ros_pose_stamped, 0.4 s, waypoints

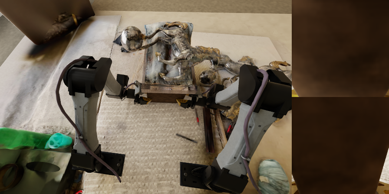R 366 -126 84, 25 96 -14, 97 -25 -2, 50. L 356 43 72, 8 -97 -23, -100 -8 1, 40. Camera 61 1 696, 42 9 -90, 12 -99 -5
right_pose: {position: {x: 0.3659, y: -0.1257, z: 0.0843}, orientation: {x: -0.600, y: -0.457, z: -0.516, w: 0.407}}
right_gripper: {position: 0.0496}
left_pose: {position: {x: 0.3564, y: 0.0428, z: 0.0718}, orientation: {x: 0.579, y: -0.531, z: 0.452, w: 0.422}}
left_gripper: {position: 0.0405}

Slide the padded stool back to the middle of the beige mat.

right_pose: {position: {x: 0.3527, y: -0.1194, z: 0.0795}, orientation: {x: -0.601, y: -0.456, z: -0.517, w: 0.406}}
right_gripper: {position: 0.0394}
left_pose: {position: {x: 0.3411, y: 0.0471, z: 0.0679}, orientation: {x: 0.582, y: -0.524, z: 0.456, w: 0.422}}
left_gripper: {position: 0.0291}
